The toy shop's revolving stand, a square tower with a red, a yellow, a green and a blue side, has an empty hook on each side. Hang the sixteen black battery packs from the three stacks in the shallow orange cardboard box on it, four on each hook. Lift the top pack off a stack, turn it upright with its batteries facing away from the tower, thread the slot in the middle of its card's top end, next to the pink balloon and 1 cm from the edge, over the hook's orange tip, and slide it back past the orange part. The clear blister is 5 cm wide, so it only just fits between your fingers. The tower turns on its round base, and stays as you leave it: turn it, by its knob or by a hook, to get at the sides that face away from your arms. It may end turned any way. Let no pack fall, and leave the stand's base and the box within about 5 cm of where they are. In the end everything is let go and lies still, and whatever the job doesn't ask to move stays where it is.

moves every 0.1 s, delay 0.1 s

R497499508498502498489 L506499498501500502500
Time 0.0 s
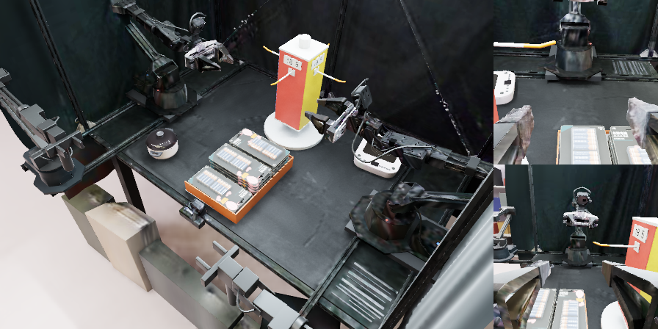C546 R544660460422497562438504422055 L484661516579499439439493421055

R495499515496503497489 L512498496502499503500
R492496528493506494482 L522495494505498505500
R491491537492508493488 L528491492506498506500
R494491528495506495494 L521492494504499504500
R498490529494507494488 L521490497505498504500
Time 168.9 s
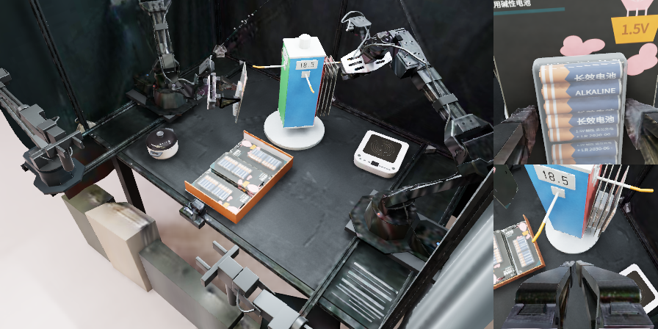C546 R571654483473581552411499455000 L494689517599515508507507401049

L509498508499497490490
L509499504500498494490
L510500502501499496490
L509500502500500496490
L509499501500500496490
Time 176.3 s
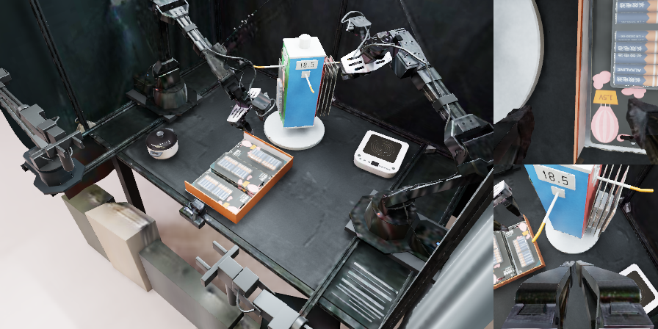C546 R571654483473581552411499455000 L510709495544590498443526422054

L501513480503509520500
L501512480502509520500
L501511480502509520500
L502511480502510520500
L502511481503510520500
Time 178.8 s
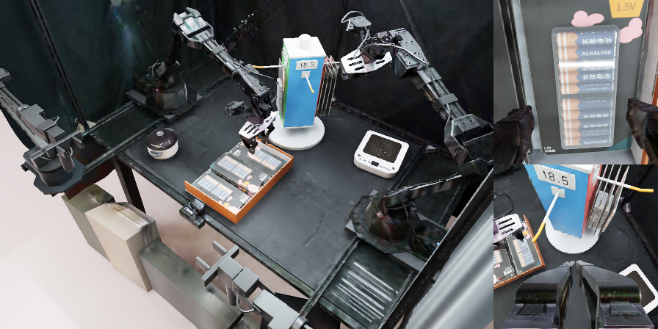C546 R571654483473581552411499455000 L509721482499600501562500579054

L500513502
L500513503
L500511503
L500511503
L500510502
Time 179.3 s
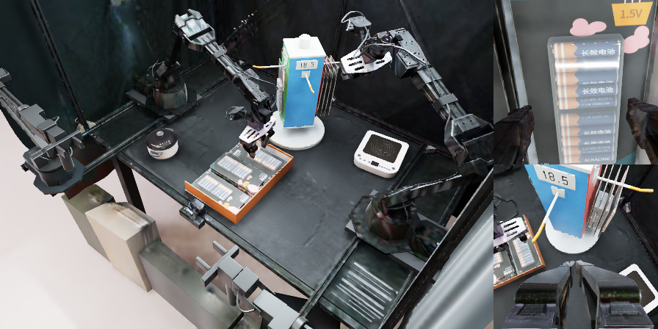C546 R571654483473581552411499455000 L509726482499600501562500579054

L499509502
L499506502
L499503502
L499502502
L499502502
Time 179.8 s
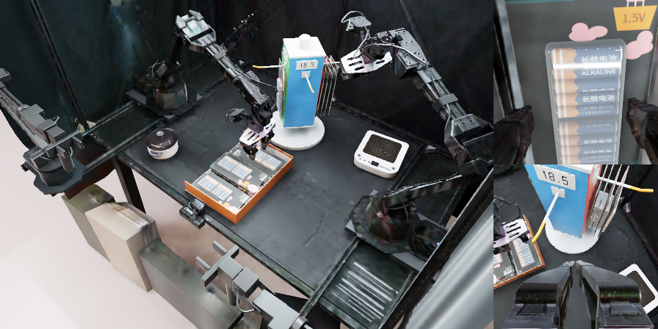C546 R571654483473581552411499455000 L510728483499600501562500579054

L500501502
hold
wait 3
L501501500
L503502501
L503504502
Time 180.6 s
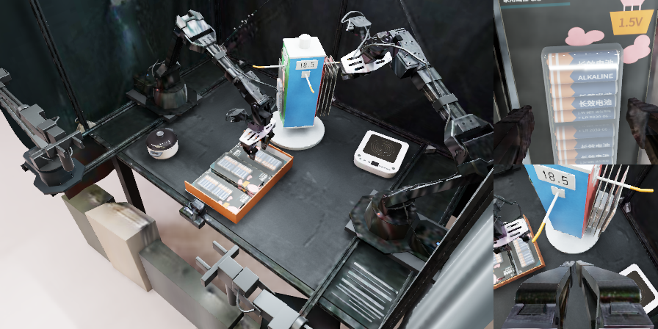C546 R571654483473581552411499455000 L510729483499600501562500578054

L502505502
L501507501
L500508500
L500510500
L499510501
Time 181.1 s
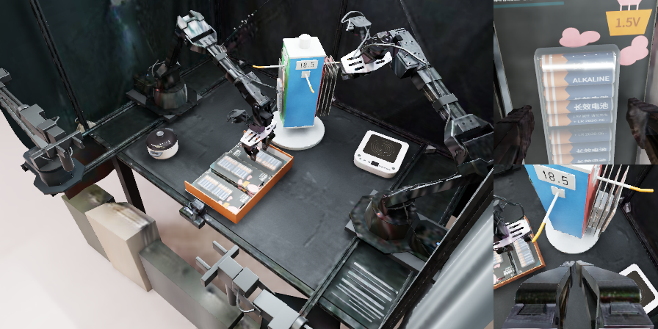C546 R571654483473581552411499455000 L510730484500600501562500578054

L499509501
L500508500
L500508500
L500506500
L499504500
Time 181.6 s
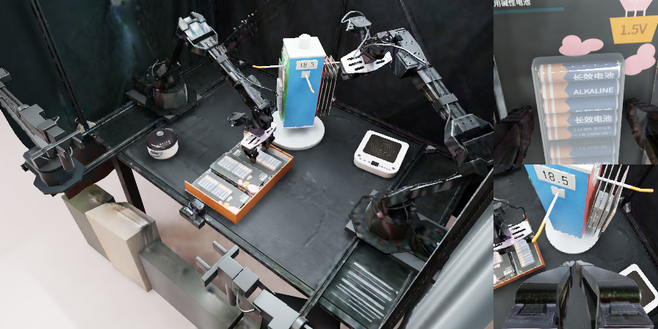C546 R571654483473581552411499455000 L510734484500600501562500578054

hold
hold
L499502501
L500501500500500501482
L500501501500500501482
L500501501500500500488
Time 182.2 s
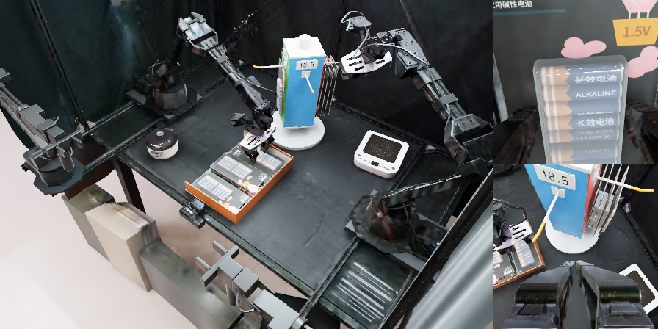C546 R571654483473581552411499455000 L510734484499600501562500578049

L500501500500500500488
L500501501500500501488
L500496501
L500491501
L500484500
L501475499
L503466497
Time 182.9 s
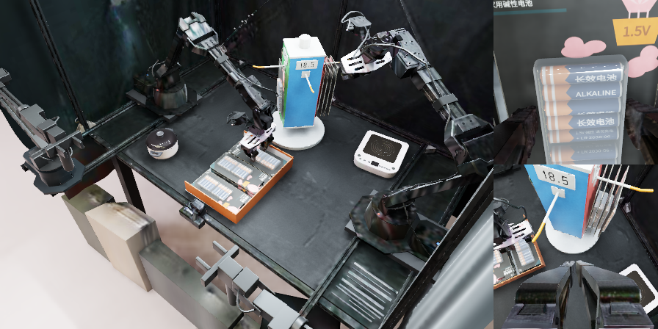C546 R571654483473581552411499455000 L509733485496600503562500578049

L504458495498500497490
L505453494497500496490
L505451494497500496490
L504456494497500497490
L504460495497500497490
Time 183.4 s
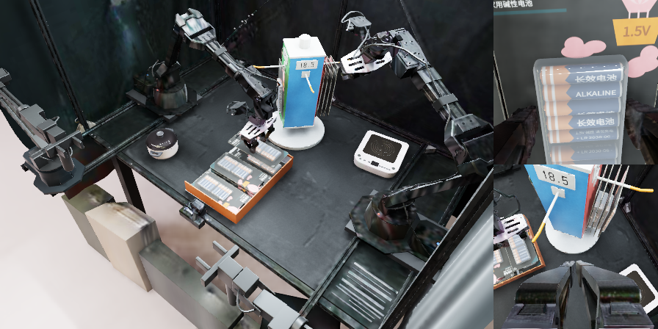C546 R571654483473581552411499455000 L509722485496600503562500578049

L503470495498479496490
L504478495498458496490
L503483495498447496490
L503485494498445496490
L503485495498445496490
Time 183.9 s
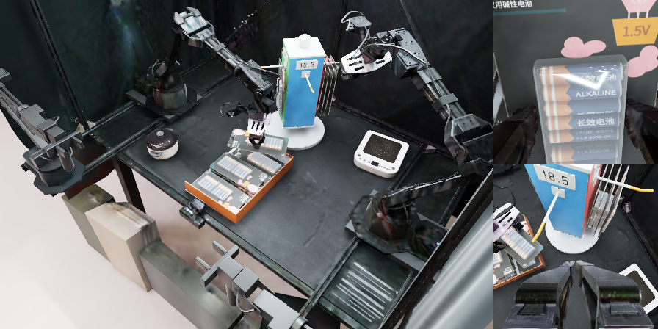C546 R571654483473581552411499455000 L510717485496600504516497599049

L503485494498445496490
L502486494498445496490
L502486494498445496490
L502486494498445496490
L502486493498445496490
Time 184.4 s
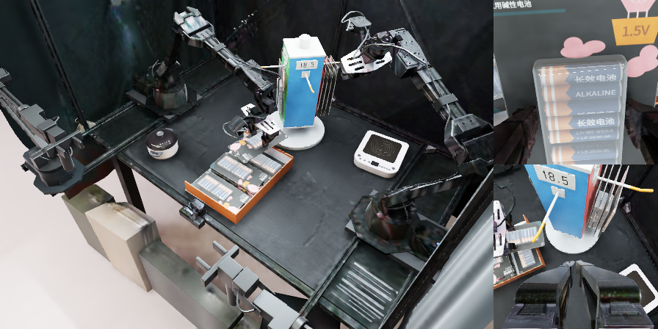C546 R571654483473581552411499455000 L511717485496600504439494579049

L502486493497445496490
L502486493497445496490
L502487493497444497490
L502487493498444497490
L503486493498445496490
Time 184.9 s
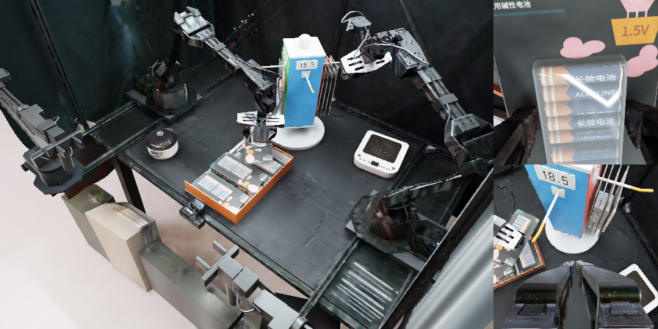C546 R571654483473581552411499455000 L511716485496600504400496492049

L503487493498445496490
L498484497495462491490
L492480500494479486490
L487475505493488481490
L482473505493490479490
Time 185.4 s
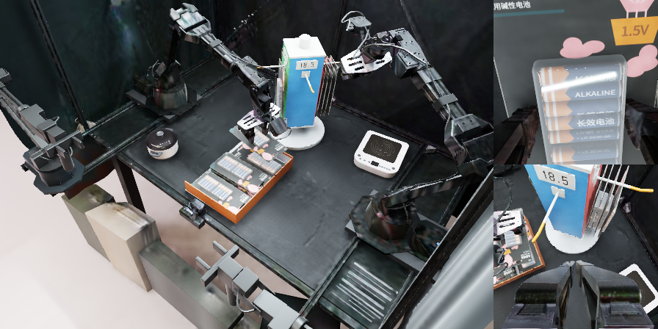C546 R571654483473581552411499455000 L509715487504600502425504434049

L481475506493491479490
L482476507493491479490
L483477509492491479490
L483477510492491479490
L483478510492492479490
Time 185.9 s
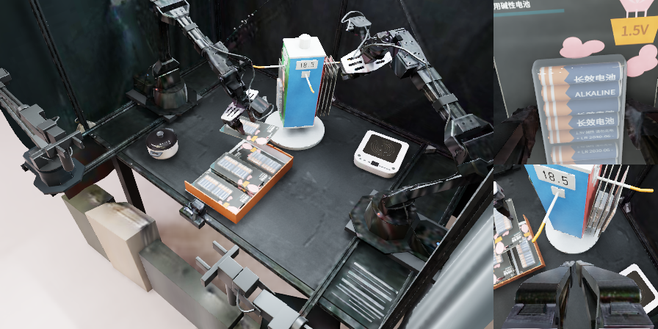C546 R571654483473581552411499455000 L502708492529596498440517422049

L484479511492492479490
L485480511492492479490
L485481512492493479490
L487482512493493479490
L488482512493494479490
